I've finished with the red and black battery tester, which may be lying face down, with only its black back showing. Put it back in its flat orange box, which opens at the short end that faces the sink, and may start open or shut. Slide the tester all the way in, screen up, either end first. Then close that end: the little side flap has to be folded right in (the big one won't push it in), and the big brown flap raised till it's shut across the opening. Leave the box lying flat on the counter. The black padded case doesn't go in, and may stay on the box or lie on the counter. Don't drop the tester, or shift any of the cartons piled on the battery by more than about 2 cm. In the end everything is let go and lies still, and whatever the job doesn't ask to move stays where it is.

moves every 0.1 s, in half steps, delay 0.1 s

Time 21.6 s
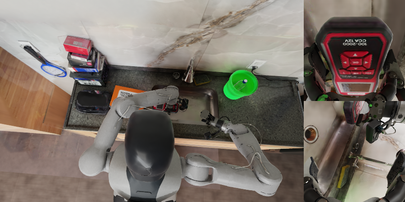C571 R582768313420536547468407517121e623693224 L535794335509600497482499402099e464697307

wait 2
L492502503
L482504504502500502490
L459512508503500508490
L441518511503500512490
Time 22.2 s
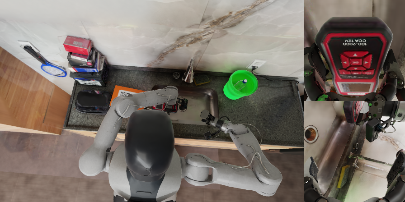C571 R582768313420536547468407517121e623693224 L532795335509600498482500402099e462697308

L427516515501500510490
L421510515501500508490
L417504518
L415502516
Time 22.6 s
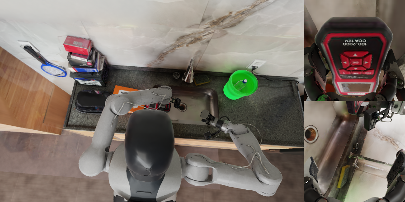C571 R582768313420536547468407517121e623693224 L518798338503600499482500402099e455694310

L413500516
L415500516
L441500511
L464500505
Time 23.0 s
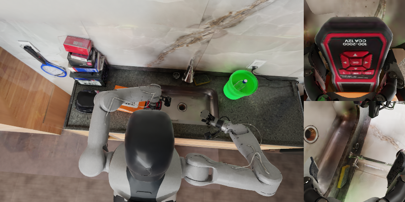C571 R582768313420536547468407517121e623693224 L502798342502600500482500402099e444690312

L488500499500502498523
L494500499500500500523e502490498
L498498498500500500519e506490497
hold
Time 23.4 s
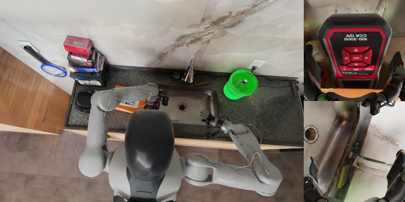C571 R582768313420536547468407517121e623693224 L499798342503600500482500402119e441689312

hold
L498502498
hold
R484502505 L498490498
R469504513500498502500 L498478498
R432508524503496506500 L496430502
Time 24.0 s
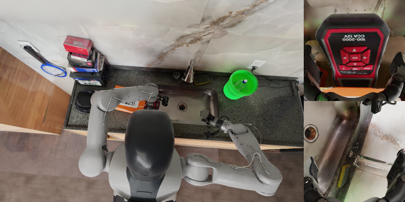C571 R581768315420536548468407518121e624694225 L499797342503600500482500402120e441686312

R405512537503496506500 L496386502
R383512539503494508500 L471392511501494492460
R379510541505494510500 L441422513501486486460
R377510543505496510500 L403466515500476478460
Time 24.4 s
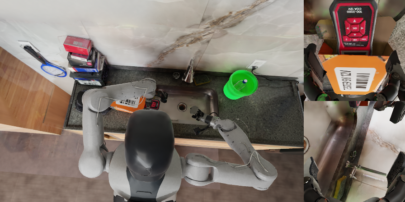C571 R563772322419534547470406516121e625704229 L494779342506600500485500401099e431677309

R378508545505496510500 L385494517501468472460
R376504546505494510500 L369510514499466470460e333526455
R376504546505494510500 L375508512499466468460e340538440
R378504545507496509500 L379510511499464468472
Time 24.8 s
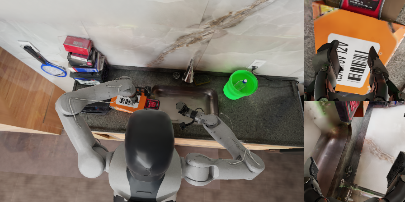C571 R540776331417530546474405514121e624723237 L471777346525597504506502400039e403676301

R382506547507496509500 L379512511499466468486
R395506538503496508500e452592549 L397520512498480480500
R411502534503498508500e452576541 L413528512499492494500
R438500524503498508500 L447522511
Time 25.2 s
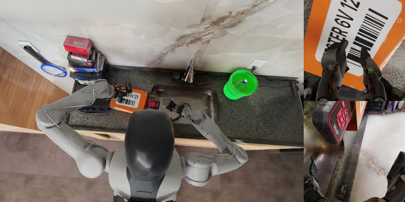C571 R519778340415525545477403511121e616741246 L448781348540591509524499403019e381684288

R459502514 L463516509
R480500506 L484506503
R492498501 L492502503
hold
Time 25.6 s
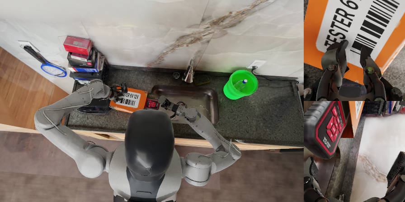C571 R512778343414523545480403511121e612747250 L442783350540591510524500403019e379686287

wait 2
L500504500
L500508500
L500508500
L498506502
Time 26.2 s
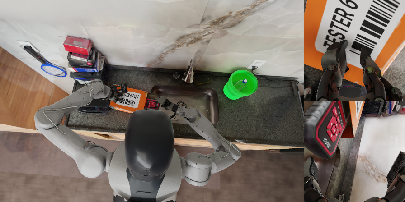C571 R512778343414523545480403510121e612747250 L442784349541591510524499403019e379686287

L500506502
L500508502
L500508500
L500506500
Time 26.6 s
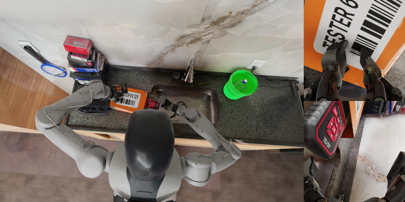C571 R512778343414523545480403510121e612747250 L442785350541591510524499403019e379687287

L500506500
L498506500
L498508500
L498508498
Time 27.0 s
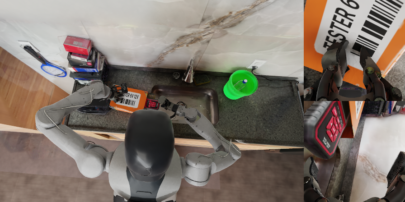C571 R512778343414523545480403510121e612747250 L442785350541591510525500403018e379687287

L498508496
L498508496
L498508496
L498510496
L498510496
L498508496
L498508496
R492500501 L498508496
R484500501 L497508494
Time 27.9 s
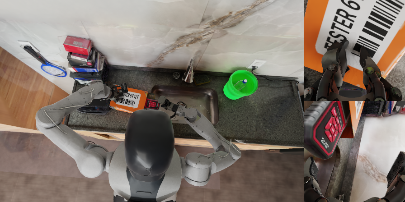C571 R512778343414523545480403510121e611748251 L443785350541590510524500403018e379687288

R460500504 L495508494
R440498506 L496508496
R424496507 L496508496
R421496509 L497510494
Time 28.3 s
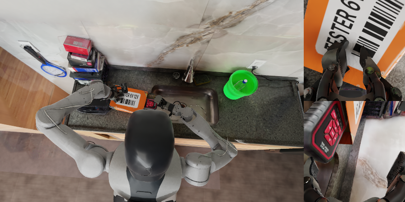C571 R504778344414524545479403510121e607751254 L443785351541590511524500403018e379687288

R419496512 L497510494
R421496513 L495510494
R425496513 L495508494
R429496511 L497508494
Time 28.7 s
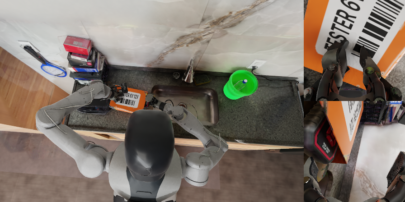C571 R489778347414523545479403510121e599757261 L443785351541590511524500403018e379687288

R442496507 L497508494
R456498506 L495508494
R476500504 L495508494
R486500501 L497508494
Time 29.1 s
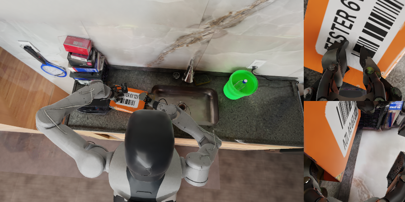C571 R479778348414523545480403510121e592760265 L443785351541590511524500403018e379687288

R507500513500506500500 L497508494
R522502524502512502500 L495508494
R527504548502522504500 L495508494
R524508562500528504500 L495508494
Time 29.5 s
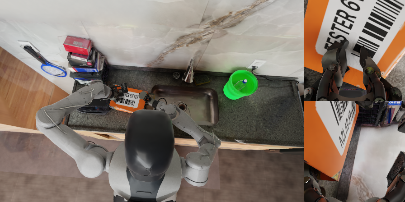C571 R480777352416521550481402510121e590761266 L443785351541590511524500403018e379687288

R509504557500520504500 L497508494
R499502550500512502500 L497508494
R500506542500508500500 L497508494
R503506532 L497508494
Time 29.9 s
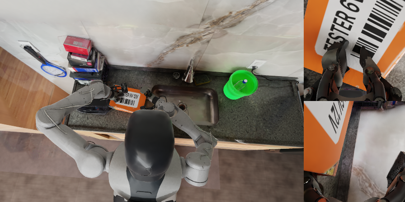C571 R481778363423519561485402511121e586763267 L443785351541590511525500403018e379687288

R506506522 L497508494
R507506515 L497510492
R507508507 L497510492
R507508505 L497510492
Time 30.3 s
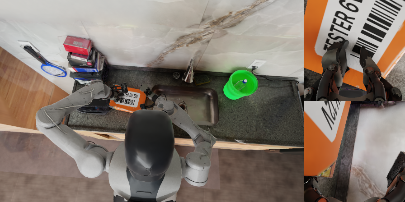C571 R481777366423518561485402511121e584763269 L442785351541590511525500403018e379687288

R506508503 L497512492
R506506503 L497512492
R506506503 L497510492
R506506503 L497510492
R504506504 L497510492
R504506502 L497510492
R504506502 L497510492
R504506502 L497508492
R504506502 L497508492
R500506504495498492500 L497508492
R497506508491498487500 L497508492
R497502510491498491500 L497508492
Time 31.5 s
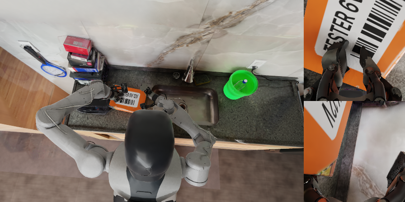C571 R482778367424523560482403514121e584762270 L443785351541590511525500403018e379687288

R495496509495498494500 L497508492
R495494507 L497508492
R496492504 L497508492
R513492485500498500500 L497510492
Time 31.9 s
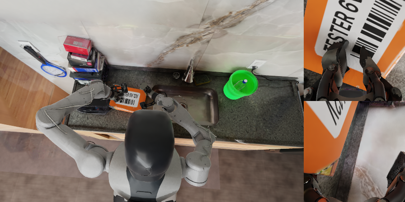C571 R482780369424529559477404517121e584760272 L443785351541590511525501403018e379687288

R531490469498496498500 L497510492
R549492445496490496500 L497510492
R556494429496484496500 L497510492
R561500416497478494500 L497510492
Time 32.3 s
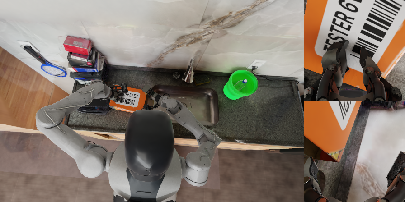C571 R488778361422531554474405517121e592758268 L443785351541590511525501403018e379687288

R560504408497474494500 L497510492
R548514413497474494500 L497510492
R533522421498476496500 L497510492
R512532437498480498500 L497512492
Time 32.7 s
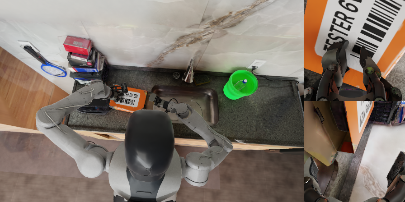C571 R499780344415535539467406514121e604752260 L443785351541590511525501403018e379687288

R497540448498482500500 L497512492
R493530465498488500500 L497510490
R496520476498494500500 L497510490
R495506486 L497510492
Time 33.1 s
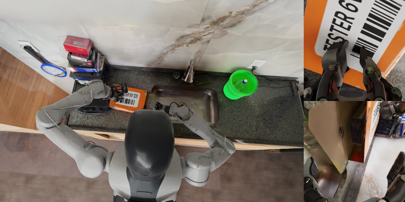C571 R499787336412536530465407511121e607751257 L443785351541590511525501403018e379687288

R495502492 L497510492
R496498496 L497508490
R496498496 L497508490
R498498496 L497508492
R496498496 L497508492
R496498496 L497508492
R498498496 L497508492
L497510492
L497510492
L497510492
L497510492
R486502505 L497510492
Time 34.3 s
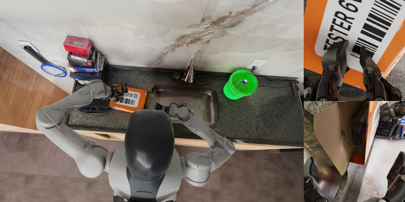C571 R499787335411536529466407511121e606751257 L443785351541590511525501403018e379687288

R473506511 L497510492
R463504511 L497510492
R461498512 L497510492
R471480509 L497510492
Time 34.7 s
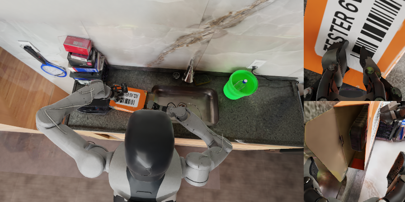C571 R493788335411536529466407511121e604753259 L443785351541590511525501403018e379687288

R478462506 L497510490
R478454506502500498500 L497510490
R475454508502502498500 L497510492
R463460509500504496500 L497510492
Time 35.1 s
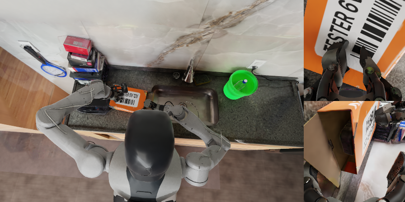C571 R489783336412538529464407512121e601754263 L443785351541590511525501403018e379687288

R453468508499504492500 L497510490
R450472507500502496500 L497510490
R456478504500502498500 L497510492
R468488505 L497510492
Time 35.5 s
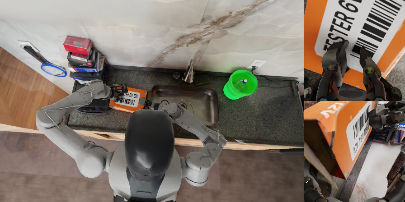C571 R481778338415542531460409514121e597755267 L443785351541590511525501403018e379687288

R474490502 L497512490
R484496503 L497512490
R490498505 L497510490
R492498503 L497510490
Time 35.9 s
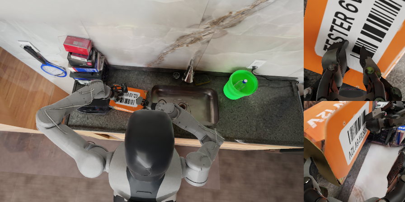C571 R477777338415543531460410514122e594756269 L442785351541590511525501403018e379687288

R494498503 L497510490
R496498502 L497510490
R496498500 L497510490
R496498500 L499510490
R496498500 L499512490
R496498500 L497512490
R496498500 L497510490
R514492497 L499510490
R532488495 L499512490
R562482492 L493490489
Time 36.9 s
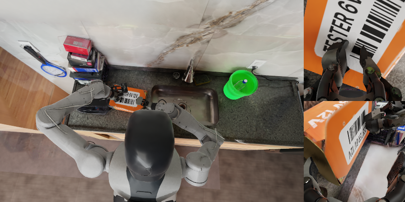C571 R478776338415542531460409514122e595755269 L442785351541590511525501403018e379687287

R581478490 L487468487
R585478490 L481438492
R580480493 L482420498
R558486495 L486438501
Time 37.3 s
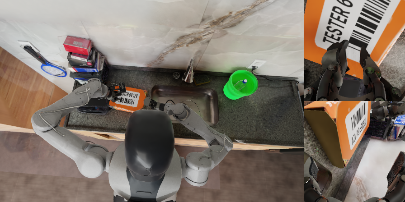C571 R492772335415542531460409514122e605750262 L439778349540591509524499403018e377685284

R538492498 L492460501
R518496498 L496482498
R508498501 L500494498
hold
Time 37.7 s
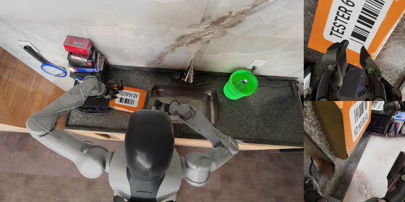C571 R499770334415543531460410514122e609746259 L438771349541591510525500403018e375683280

hold
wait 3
L500500500500500500540
L500500500500500500540
L500500500500500500540
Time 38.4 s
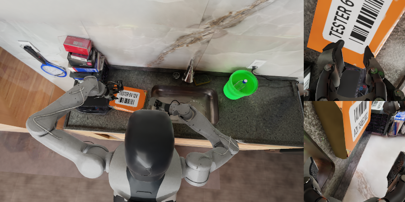C571 R499770334415542531460409514122e610746259 L438771349541591510524500403040e375683280

L500500500500500500540
L500500500500500500540
L500500500500500500540
L500500500500500500528
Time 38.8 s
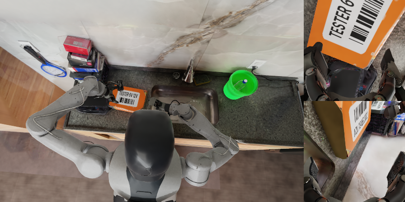C571 R499770334415542531460409514122e610746259 L438771349541591510524500403100e375683280

L500500500500500500514
hold
hold
hold
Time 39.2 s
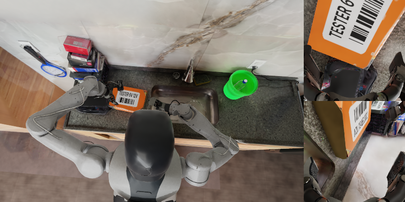C571 R499770334415542531460409514122e610746259 L438771349541591510524500403120e375683280

hold
hold
hold
hold
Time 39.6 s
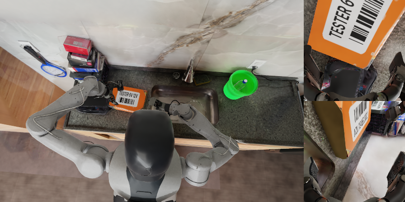C571 R499770334415542531460409514122e610746259 L438771349541591510524500403120e375683280

hold
hold
hold
hold
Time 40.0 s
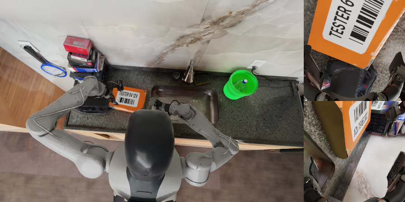C571 R499770334415542531460409514122e610746259 L438771349541591510524500403120e375683280

hold
hold
hold
hold
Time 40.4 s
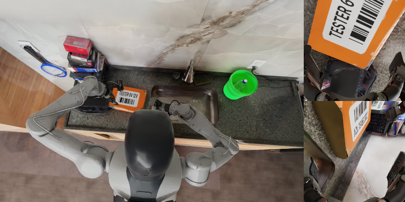C571 R499770334415542531460409514122e610746259 L438771349541591510524500403120e375683280

done
